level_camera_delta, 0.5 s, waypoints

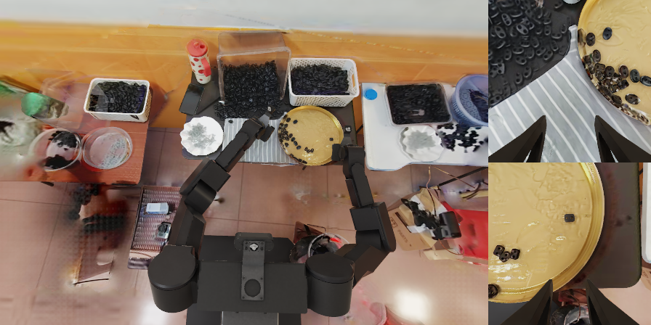R 415 1127 441, 1 91 42, 100 1 -4, 34. L 112 1131 547, 38 83 41, 78 -5 -62, 49. Camera 1208, 2 95 33, 100 -2 0

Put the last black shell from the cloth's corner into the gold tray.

R500500500500500500502 L351514569479468519501
